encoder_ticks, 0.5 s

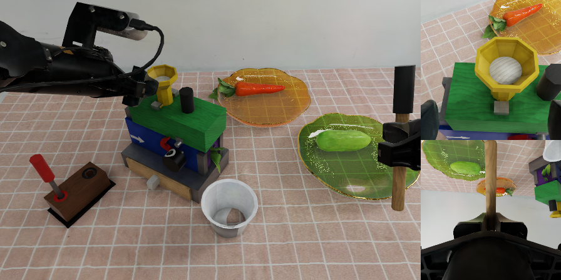R joints 32 52 -46 -34 37 42, 277 -205 270, 84 13 -53, -15 99 0, 13. L joints -10 87 -72 -33 30 39, 427 152 251, 70 -39 -60, -49 -87 0, 75. Camera 13 19 529, 70 1 -71, -1 -100 -3
2413,2638,1521,1666,2474,2521,13,1932,3034,1227,1675,2393,2493,75

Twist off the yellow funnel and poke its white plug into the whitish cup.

2413,2638,1521,1666,2474,2521,0,1917,3066,1195,1634,2375,2535,76
